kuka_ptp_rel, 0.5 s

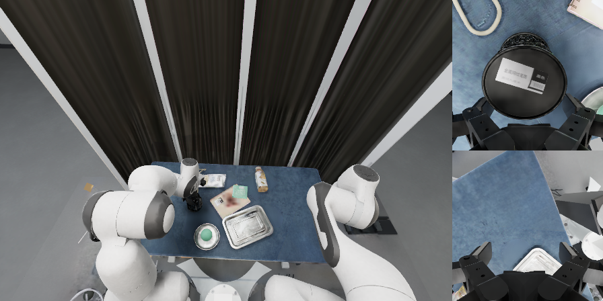R joints -14 -42 -9 -153 -6 112 51, 303 -388 329, 1 0 -100, -91 42 -1, 85. L joints 10 12 -14 -141 10 141 -29, 434 221 81, -18 8 -98, -49 -87 2, 85. Camera -42 9 1133, 64 2 -77, 5 -100 1

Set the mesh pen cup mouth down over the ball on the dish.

L: GRIP(84.5)
